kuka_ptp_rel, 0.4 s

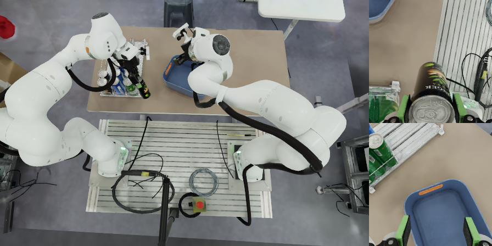R joints 24 -19 20 -135 15 153 -10, 412 9 271, 41 43 -80, 71 -70 -1, 66. L joints -34 -27 15 -138 -16 99 59, 300 218 201, -34 -28 -90, -89 -21 40, 53. Camera -194 -26 1155, 29 1 -96, 3 -100 0

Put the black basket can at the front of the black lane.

R: PTP_REL {A1 -0.83, A2 0.37, A3 -0.25, A4 2.16, A5 -0.94, A6 -3.00, A7 0.68}
R: GRIP(65.9)
L: PTP_REL {A1 2.24, A2 -10.53, A3 -2.08, A4 -6.97, A5 7.31, A6 -0.05, A7 1.04}
L: GRIP(12.5)
